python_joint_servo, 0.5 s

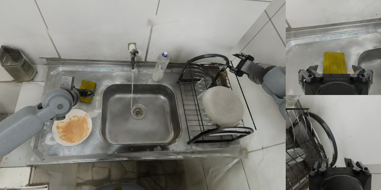R joints 87 25 -132 89 42 -16 -24, 641 -517 273, 80 -3 -60, 55 -38 75, 44. L joints 10 -37 35 -106 -112 39 -56, 602 168 65, 64 -12 -76, -19 -98 0, 95. Camera 147 -1 864, 46 -14 -88, -6 -99 12
right.servo_j([1.522, 0.435, -2.308, 1.547, 0.732, -0.284, -0.419])
right.gripper.move(0.044)
left.servo_j([0.171, -0.645, 0.615, -1.855, -1.947, 0.678, -0.981])
left.gripper.move(0.095)

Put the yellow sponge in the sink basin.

right.gripper.move(0.043)
left.servo_j([0.192, -0.659, 0.635, -1.812, -1.876, 0.665, -0.915])
left.gripper.move(0.096)
